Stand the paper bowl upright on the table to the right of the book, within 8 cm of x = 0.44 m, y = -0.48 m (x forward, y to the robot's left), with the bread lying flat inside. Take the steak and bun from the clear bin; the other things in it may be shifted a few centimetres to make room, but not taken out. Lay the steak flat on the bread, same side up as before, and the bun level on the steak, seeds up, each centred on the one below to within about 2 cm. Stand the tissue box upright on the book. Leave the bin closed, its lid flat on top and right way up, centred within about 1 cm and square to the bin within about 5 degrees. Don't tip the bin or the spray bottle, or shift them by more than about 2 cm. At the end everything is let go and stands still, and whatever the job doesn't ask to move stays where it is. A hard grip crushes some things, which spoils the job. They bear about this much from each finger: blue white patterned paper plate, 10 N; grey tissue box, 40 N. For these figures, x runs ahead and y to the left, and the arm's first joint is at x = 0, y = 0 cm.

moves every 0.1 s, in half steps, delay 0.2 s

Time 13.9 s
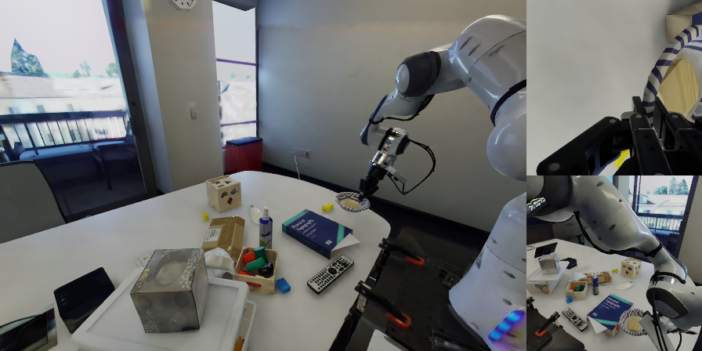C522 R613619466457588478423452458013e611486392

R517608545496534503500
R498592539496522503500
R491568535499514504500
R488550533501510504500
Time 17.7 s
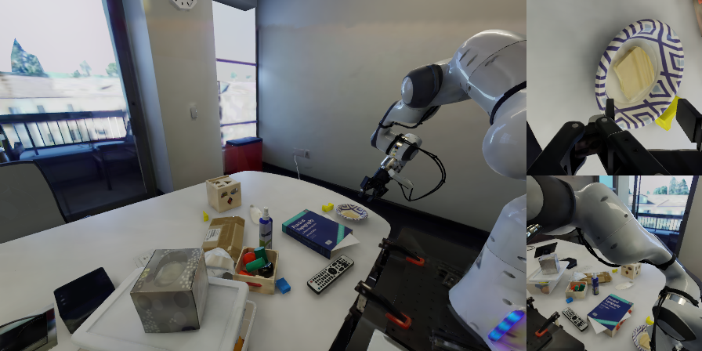C522 R622624477450586494415449486060e618493394

R354396393500502482500
R364398391502504481500
R372400389502504481500
R375408384502504481500
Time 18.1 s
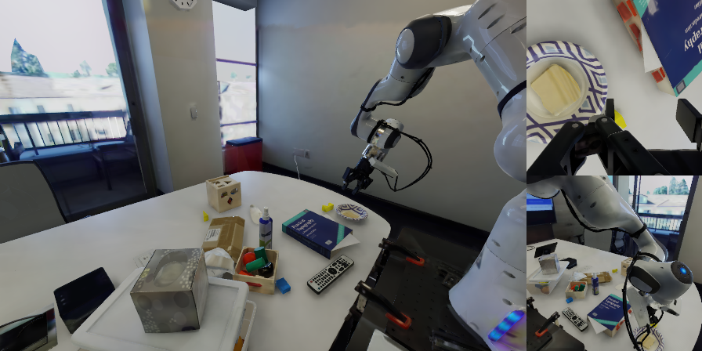C522 R593607465456589493412455486060e601470383

R372414383504502481500
R372422381505502483500
R372430379505502483500
R373440377505502483500
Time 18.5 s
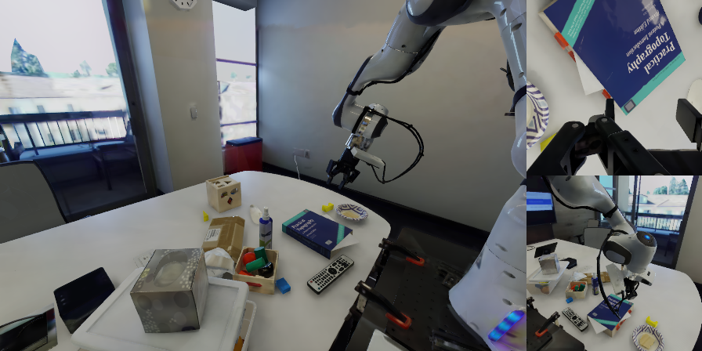C522 R570594450462592493409461487060e593454367

R373446375507502484500
R375456374507504484500
R374462372507504484500
R374466372507502486500
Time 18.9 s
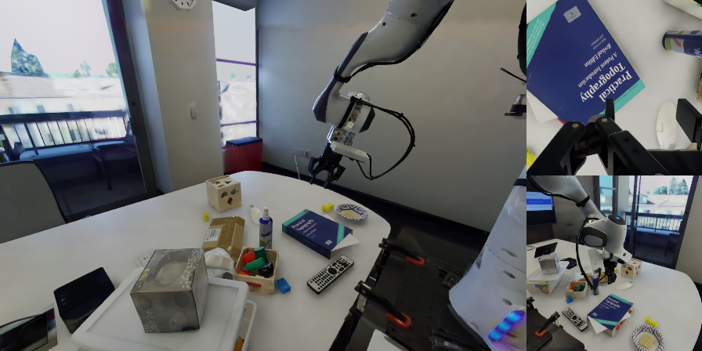C522 R548586432468595493406468488060e589445352

R375468374507502486500
R373468377510502488500
R372468381510504488500
R370470381508504490500
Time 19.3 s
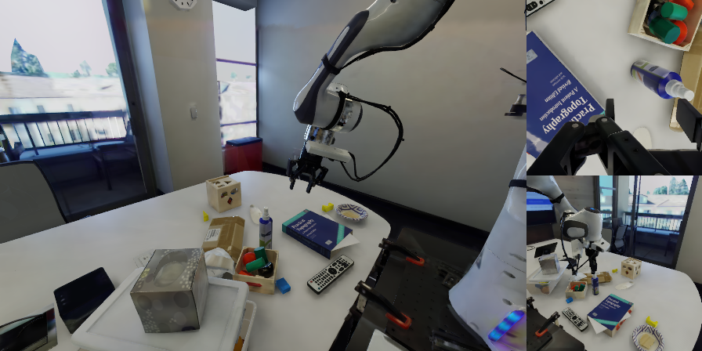C522 R527581412475597494404475488060e588441341

R368470382508504490500
R367472384508502490500
R361472387508502490500
R355472388506502491500
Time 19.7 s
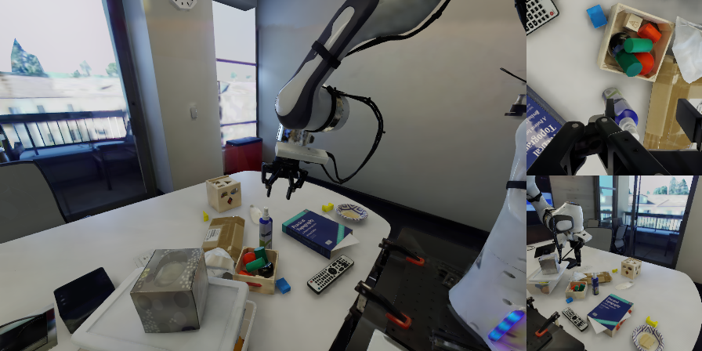C522 R509578394481598495402481489060e586439335

R353474389504502489500
R349478390504502489500
R345484390504502487500
R343488391504502487500
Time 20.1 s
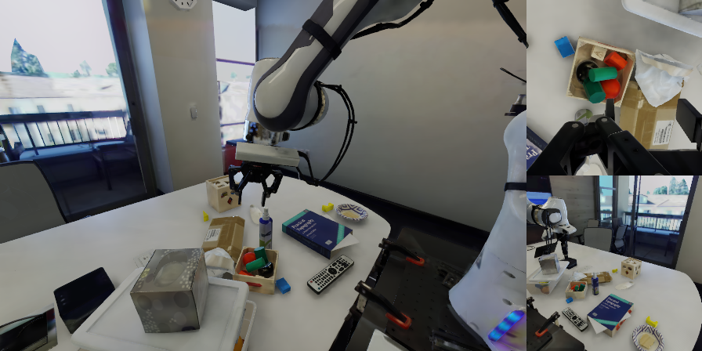C522 R487572372487599498401486490060e581440329

R339490390504502487500
R337490390504502487500
R335492388504502487500
R332492387504502487500
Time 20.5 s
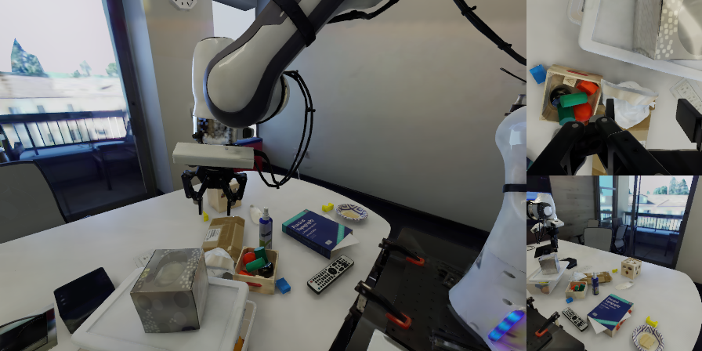C522 R466567353492600498401492491060e571444326

R330492387504502487500
R372500424504500491500
R413508462505500495500
R450514494
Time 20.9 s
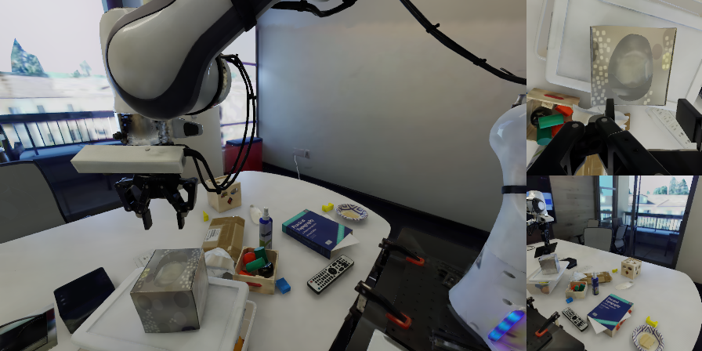C522 R446564335498600499400498492060e559452322

R471510506
R479506506
R482502504
R485502499
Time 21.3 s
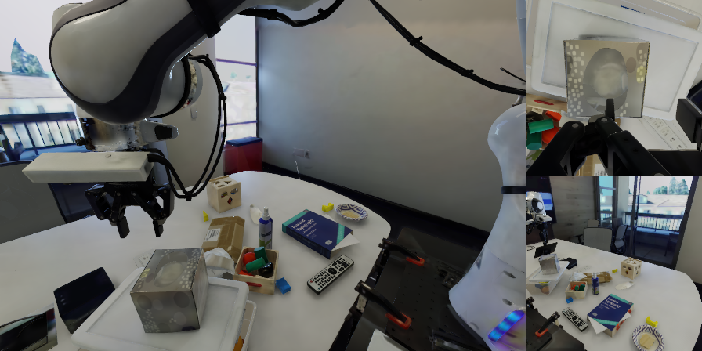C522 R440565332500600499400500492060e552457321

R491504498
R495504495
R499502494
R501500494
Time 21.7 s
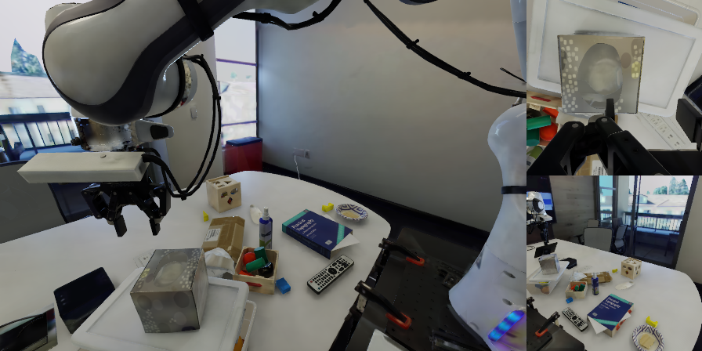C522 R438565333500600501400500492060e551458321

R501498496
hold
hold
hold
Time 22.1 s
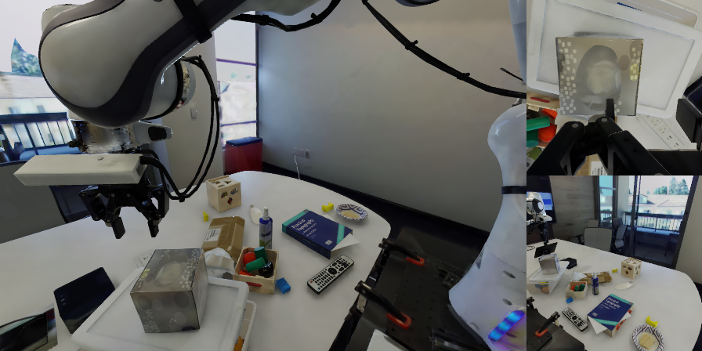C522 R437565332500600501400500492060e550459321

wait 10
R504534501
R506570501500502500500
R507610503
R501638504
R496632503
R493614504
R489586506
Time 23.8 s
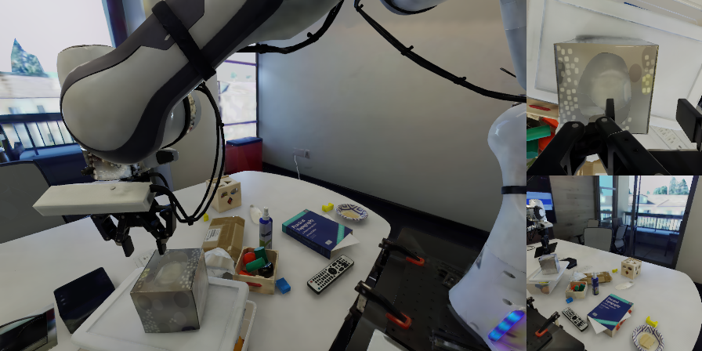C522 R440578332502600500400502492060e548462322

R487566507
R487542507
R487526507
R487514507
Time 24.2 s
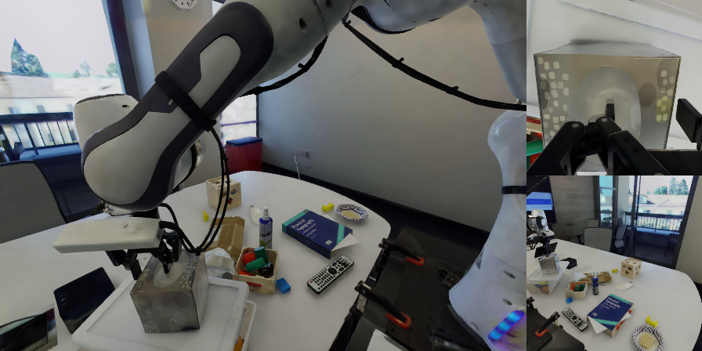C522 R440591331502600500400502492060e543467322

R487510507
R489508506
R493508504
R496506501
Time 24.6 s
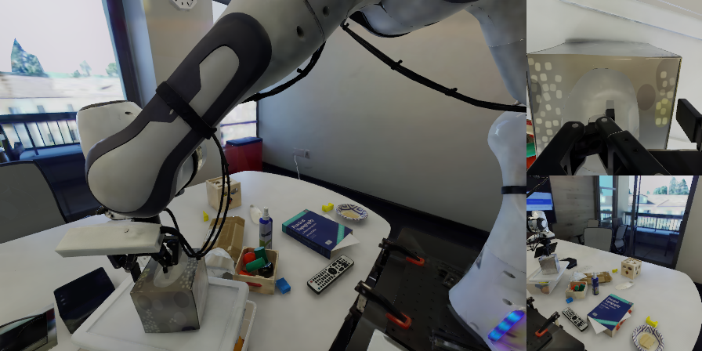C522 R439593332501600501400501492060e543468322

R496502499
hold
hold
R498498498498502500460
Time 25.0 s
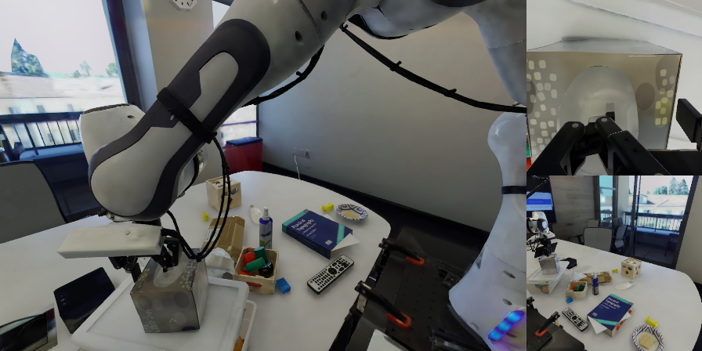C522 R439594332500600501400500493060e542469322

R500500498498502498460
R502500498498502498460
R502500500498500498464
R504500499500500498474
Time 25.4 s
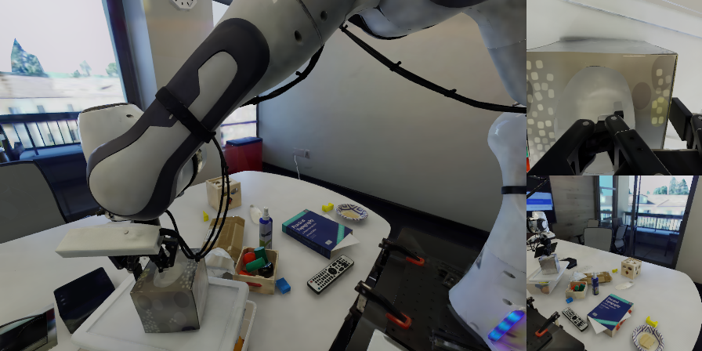C522 R438594332500600501400500493042e542469322

R504500499500500498484
R504500499500500498486
R504500499500500498487
R504500499500500498488
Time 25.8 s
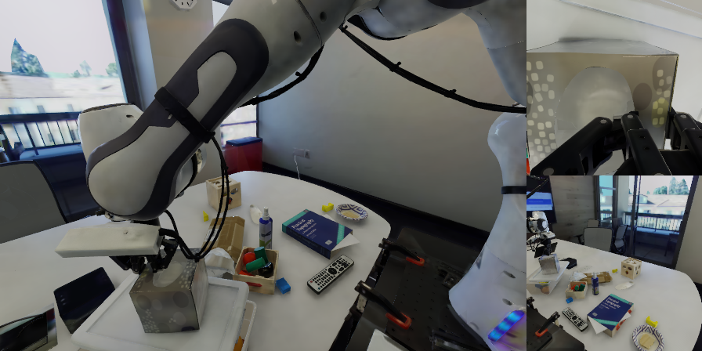C522 R438594332500600501400500493025e542469322

R504500499500500498488
hold
hold
hold
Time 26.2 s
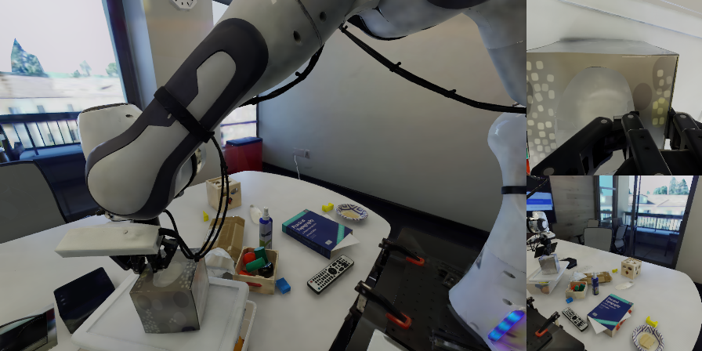C522 R438594332500600500400500494024e542469322

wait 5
R500478500
R500454500
R500418500
R498384500
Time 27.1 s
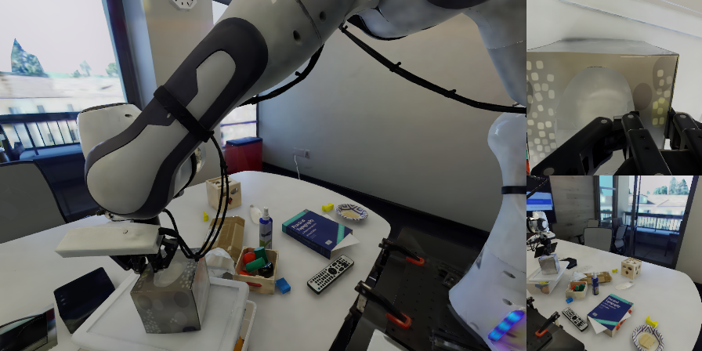C522 R439594332501600500400501494024e542469322

R502370500
R504368499
R506406499
R506446501
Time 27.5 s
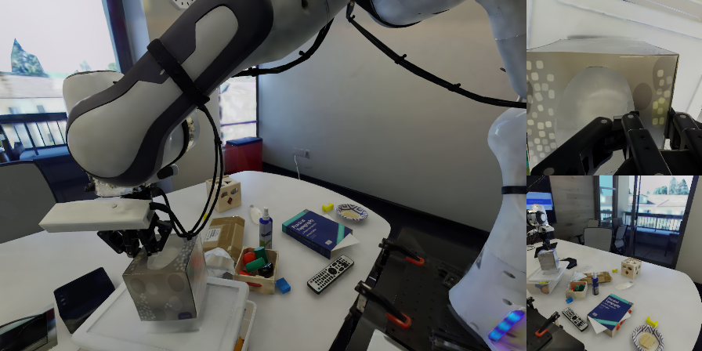C522 R438583332502600500400502494024e545465322

R506476501
R507492503
R504494501
R504494501
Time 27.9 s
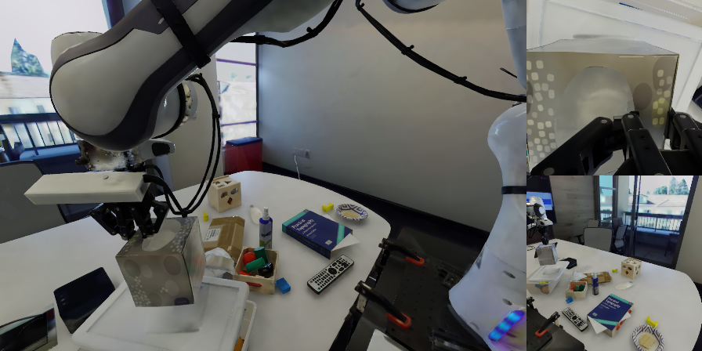C522 R438572332501600500400501494024e549461321

R504494501
R504494501
R502492502
R502492500
R500494500
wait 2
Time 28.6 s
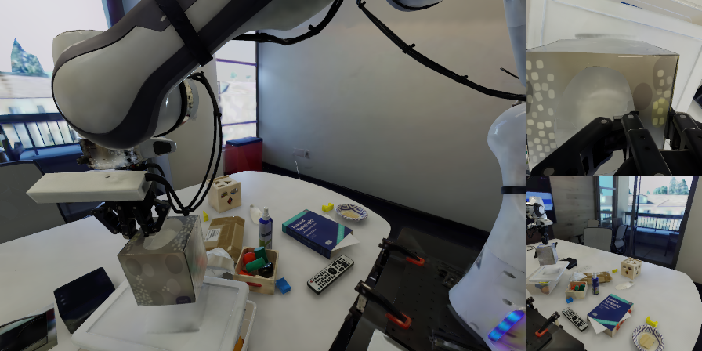C522 R439571332501600500400501494024e549460321

hold
hold
hold
hold
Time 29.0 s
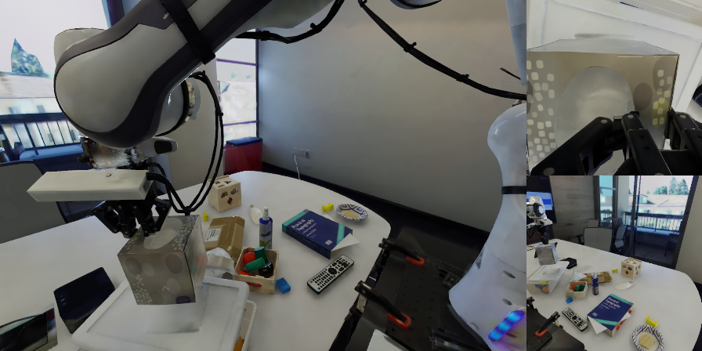C522 R439571332501600500400501494024e550460321

hold
R527496523500494500490
R554490546500492500490
R597482574500486500490
R627472595498484500490
R648466605498482500490
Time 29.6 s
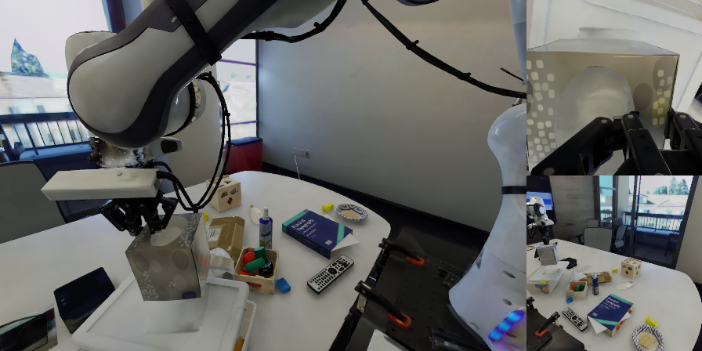C522 R440571334501600501400501491024e551459321

R658462607498480500490
R659466603498478500490
R659470599498478502490
R655476599498478502490
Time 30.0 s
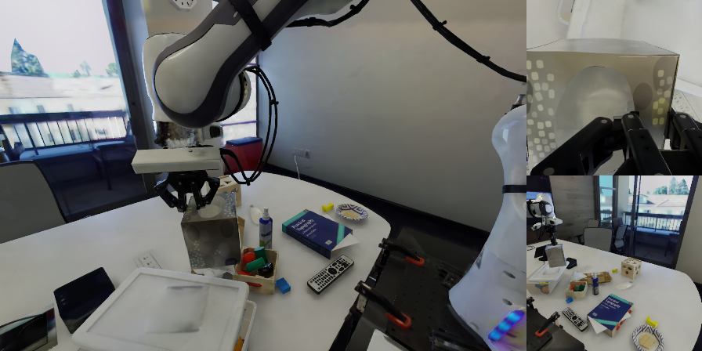C522 R461568354501600501402501481024e564448326

R651480602498478502490
R646486605500478502490
R640490609500478502490
R636492609500478502490
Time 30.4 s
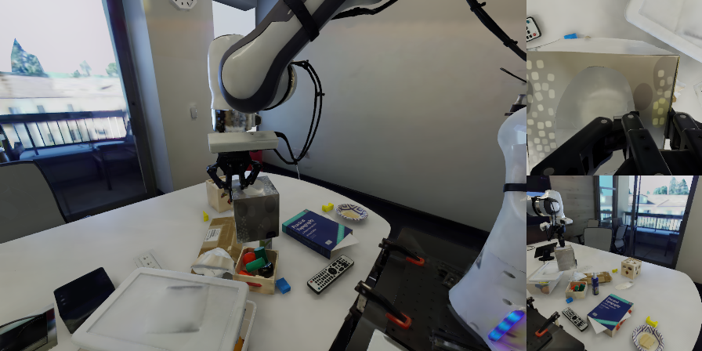C522 R481565369501600500404501472024e577442328

R633494612500478502490
R631494614500478502490
R629494615500478502490
R627496615502476502490
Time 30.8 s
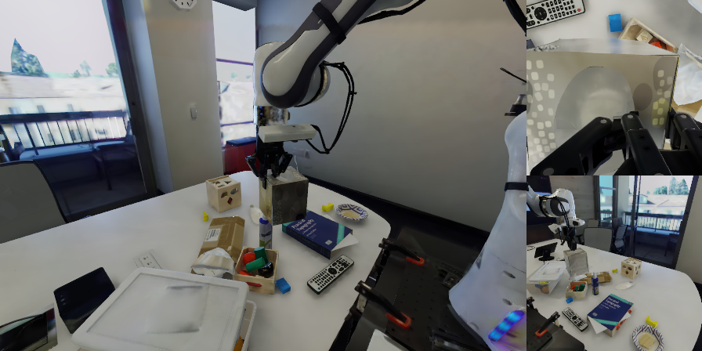C522 R502564387501600500407501462024e587438330

R624498618502476502490
R621514616502476502490
R617528617502476502490
R606564609502474500490
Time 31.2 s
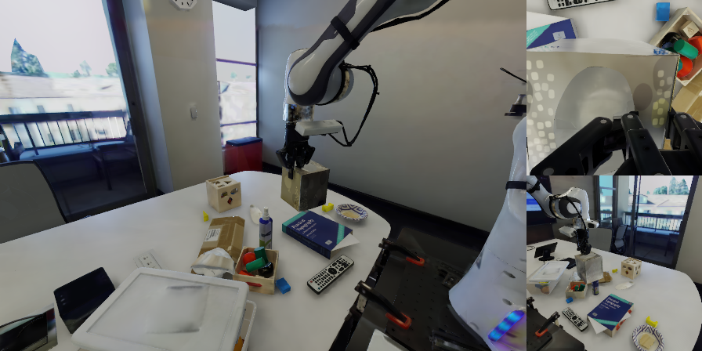C522 R526565407500600499413500451025e594437333

R593598606502474498490
R566638587502474498490
R545668573501474496490
R526680558501478496490
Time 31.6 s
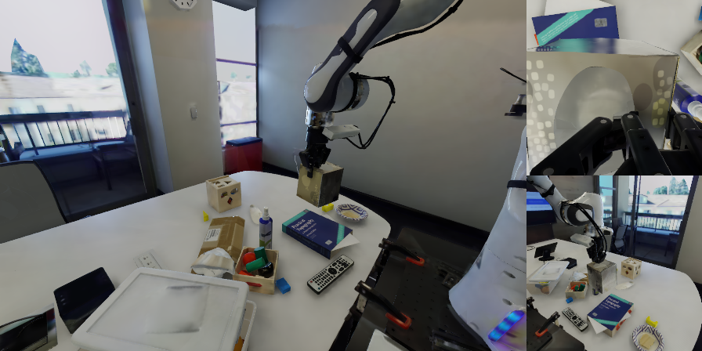C522 R544572422498600500419498441025e593439339

R512682549501480496490
R498652539501486496490
R491624535500490498490
R484588530
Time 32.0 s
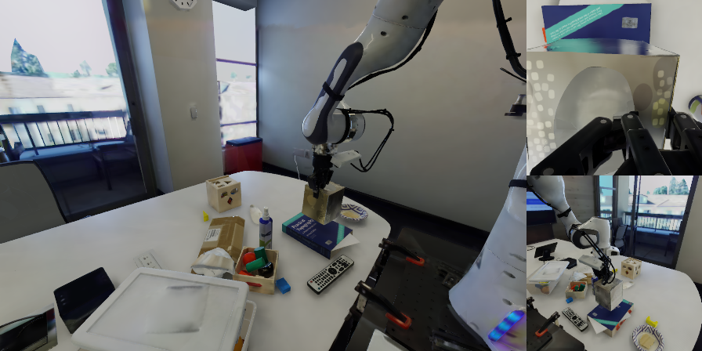C522 R551596428499600500426499433025e581448351

R481564526
R480540524
R482524520
R483514518
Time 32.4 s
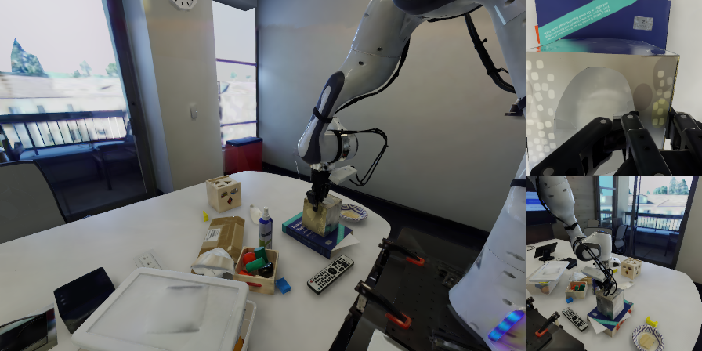C522 R551610429501600500428500431025e575456360

R483510516
R485508515
R486510513
R488510513
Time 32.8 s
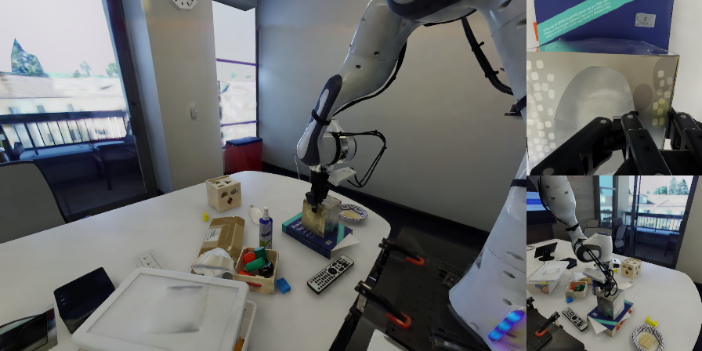C522 R551611430501600500428500431025e574457361

R494508509
R497506505
hold
hold
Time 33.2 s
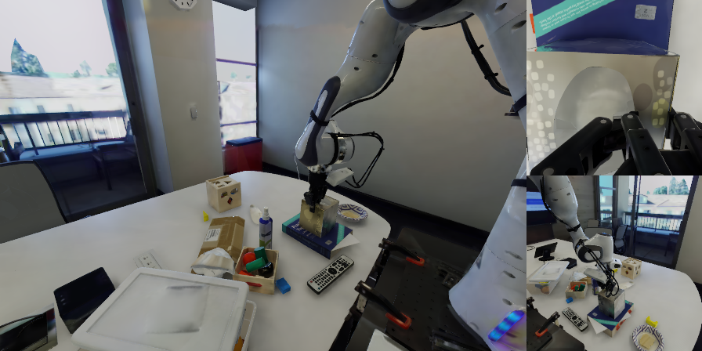C522 R549612432500600500428500431025e574458363

hold
hold
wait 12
R502498498500500500525
R502498498500500500525
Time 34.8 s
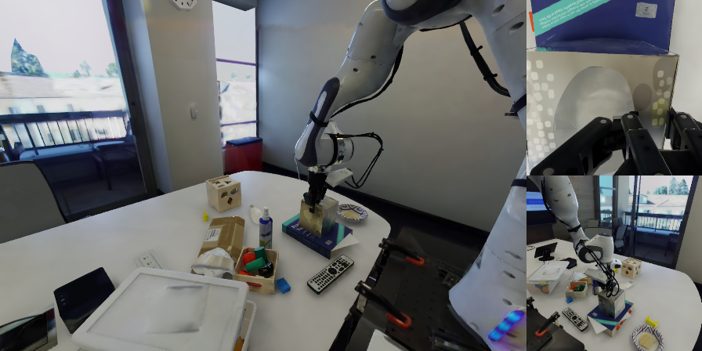C522 R549612432500600500428500430025e574459363

R502498498500500500525
R502500498500500498517
R504502497500500498508
R504504497
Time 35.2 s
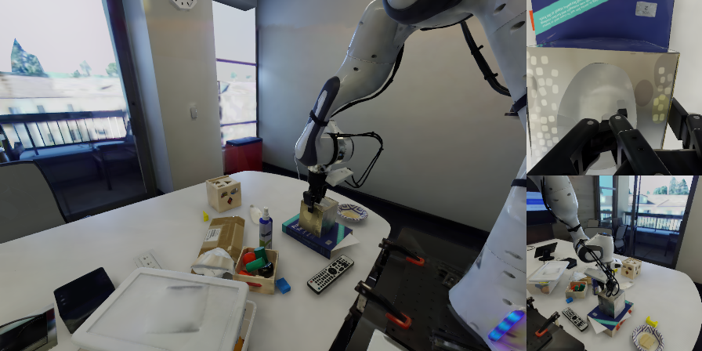C522 R549612432499600500428500430046e574458363

R504504497
hold
hold
hold
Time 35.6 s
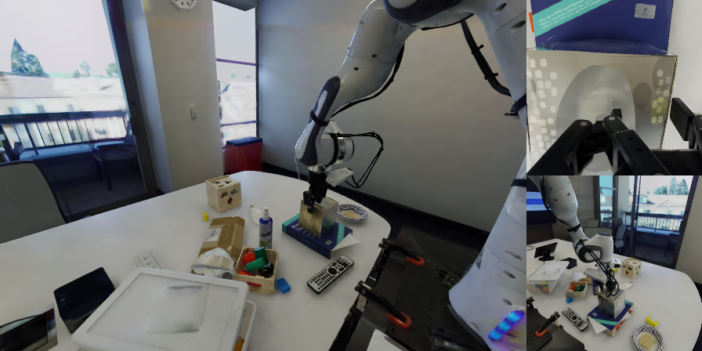C522 R549612431500600500428499430050e574458363

hold
hold
R500466502
R498430500
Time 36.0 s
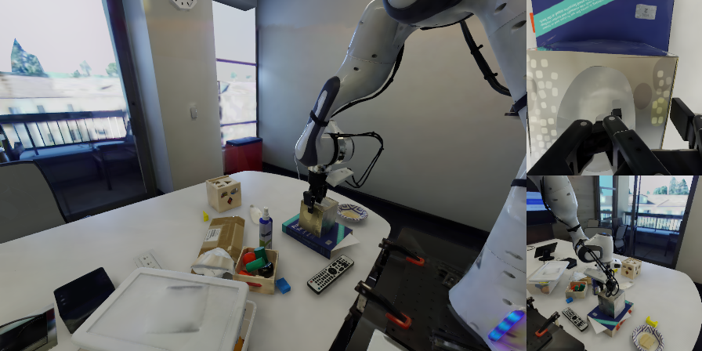C522 R549612431500600500428500430050e574458362

R479386478500498500500
R460354451498496502500
R428368404496490503500
R404396368496484503500
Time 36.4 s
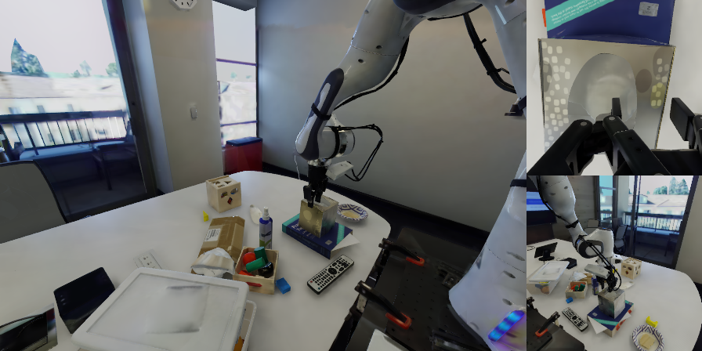C522 R548604433501600501430502429050e576454358

R392428348496480501500
R387452343496478501500
R381464353498478500500
R376470362498476500500
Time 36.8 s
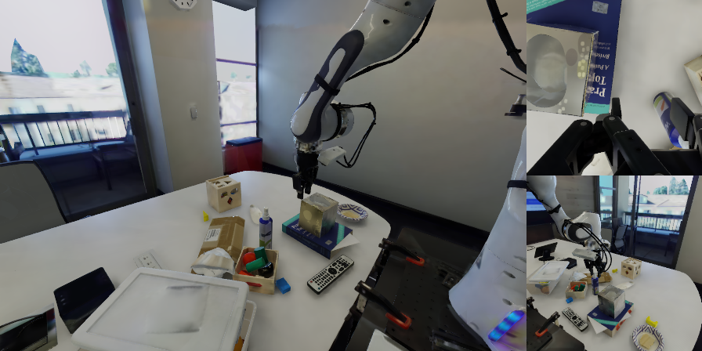C522 R533588416500600501437501422050e581444344

R371474375498476498500
R364478382498476498500
R356482394498478498500
R348488402498478498500
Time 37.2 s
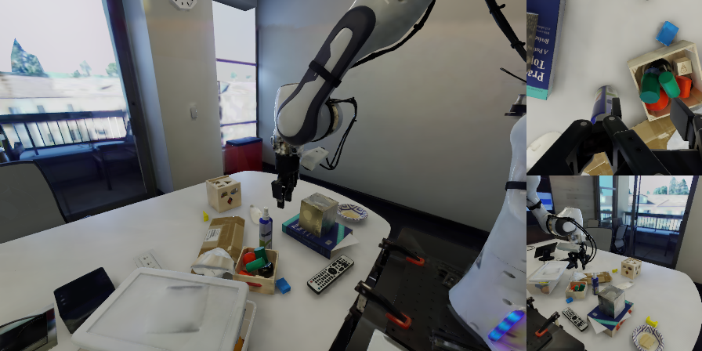C522 R515585397499600501447501415050e581442337

R339496410497478496500
R334506415499478496500
R329512418499476496500
R325516419499476496500
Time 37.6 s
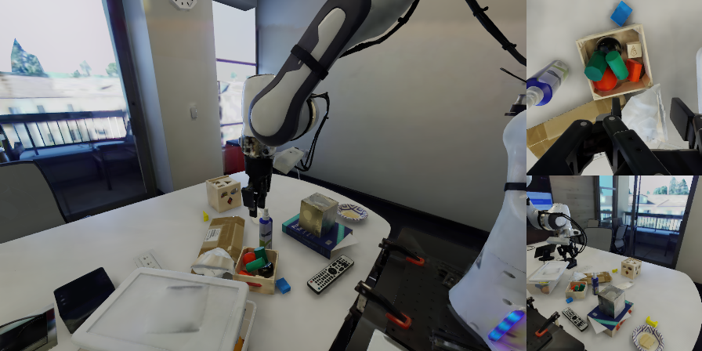C522 R491581377498600501461500408050e574444332

R325516419499478496500
R323516421499478494500
R341516430497482495500
R358516441497484496500
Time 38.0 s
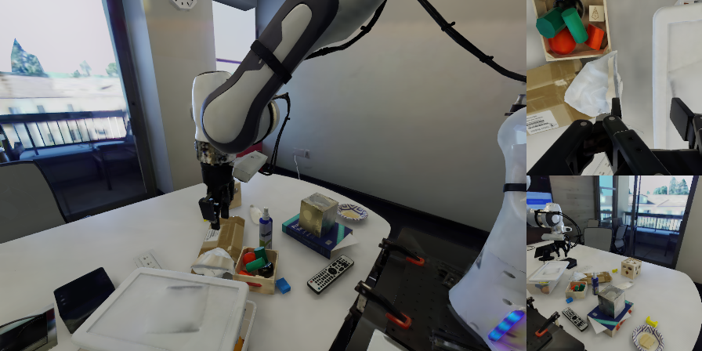C522 R467580363498600501474501403050e563450331

R403516466497490496500
R440514488
R469510500
R482506504
